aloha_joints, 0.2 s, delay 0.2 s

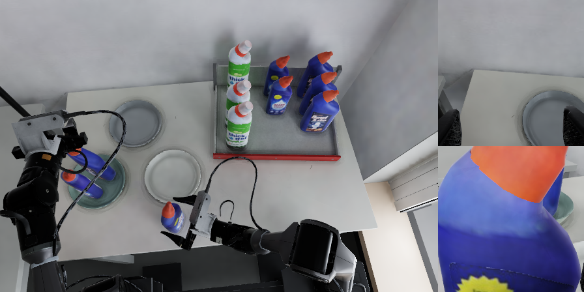R joints 65 113 -38 -2 -59 1, 180 129 107, 35 91 -22, 93 -36 -1, 93. L joints 15 63 -65 -19 31 16, 354 353 346, 87 14 -47, 16 -99 0, 65. Camera 18 12 974, 39 -3 -92, -8 -100 0
[0.268, 1.108, -1.135, -0.331, 0.549, 0.275, 0.70, 1.141, 1.965, -0.658, -0.031, -1.021, 0.024, 0.99]

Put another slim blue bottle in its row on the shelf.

[0.268, 1.108, -1.135, -0.331, 0.549, 0.275, 0.71, 1.143, 1.950, -0.657, -0.026, -1.008, 0.023, 1.00]
